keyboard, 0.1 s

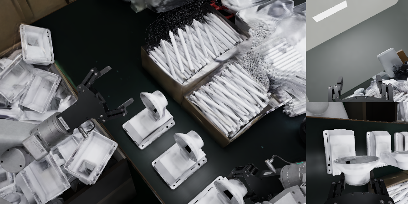R 206 746 134, -50 86 7, -57 -39 72, 48. L -74 541 286, 81 -44 38, 57 45 -69, 70. Camera 882, 0 90 43, 100 0 0

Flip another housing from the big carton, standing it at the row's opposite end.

R> z23
